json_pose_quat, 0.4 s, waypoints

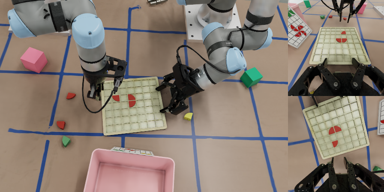R 417 -96 45, 0 0 -100, 98 -18 0, 40. L 422 117 10, 9 -70 -71, -99 -14 0, 89. Camera 866 10 817, -50 6 -87, 0 100 7
{"right": {"position": [0.417, -0.096, 0.045], "rotation": [0.002, -0.767, -0.642, 0.001], "gripper": 0.040}, "left": {"position": [0.422, 0.117, 0.010], "rotation": [0.251, 0.698, -0.606, 0.286], "gripper": 0.089}}

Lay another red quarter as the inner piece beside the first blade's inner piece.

{"right": {"position": [0.414, -0.175, 0.032], "rotation": [0.001, -0.550, -0.835, 0.001], "gripper": 0.039}, "left": {"rotation": [0.252, 0.698, -0.606, 0.285]}}
